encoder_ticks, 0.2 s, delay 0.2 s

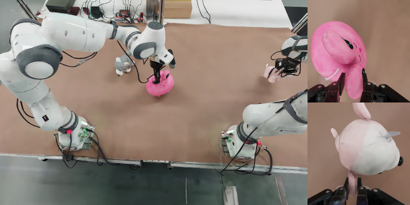R joints -10 -7 -23 -144 -5 140 8, 395 -778 190, 2 -3 -100, -59 -81 1, 14. L joints -51 12 -9 -114 -6 126 23, 278 16 223, -14 -2 -99, -97 -19 14, 31. Camera -265 7 1064, 41 2 -91, 6 -100 1
1938,1971,1781,409,1991,3643,2141,14,1471,2180,1940,746,1982,3485,2307,31

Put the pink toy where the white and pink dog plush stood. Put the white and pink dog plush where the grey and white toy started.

1910,2088,1755,529,2041,3606,2218,0,1481,2237,1933,816,2008,3454,2445,0
